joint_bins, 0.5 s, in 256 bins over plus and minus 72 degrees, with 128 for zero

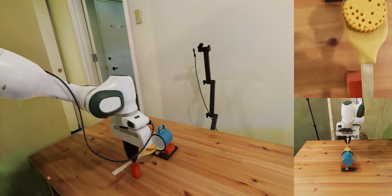R joints -15 -10 -1 -132 -2 121 36, 457 -135 94, -4 1 -100, -11 -99 0, 13. Camera 90 -547 506, 75 60 -29, 59 -80 -13

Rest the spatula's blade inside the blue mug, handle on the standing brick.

129 141 129 141 128 129 130 0
